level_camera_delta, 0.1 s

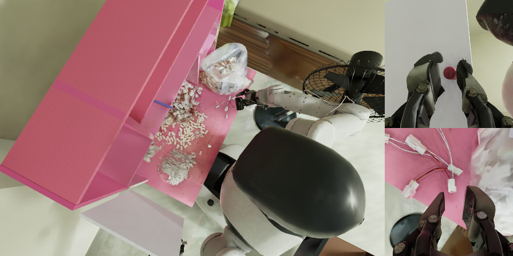R 271 1170 382, -58 79 21, -19 -38 90, 25. L -68 673 -232, 9 -83 55, 99 3 -11, 17. Camera 1233, 0 99 17, 100 0 0

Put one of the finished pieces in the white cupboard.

R494524505504504498499 L500500500500500500499
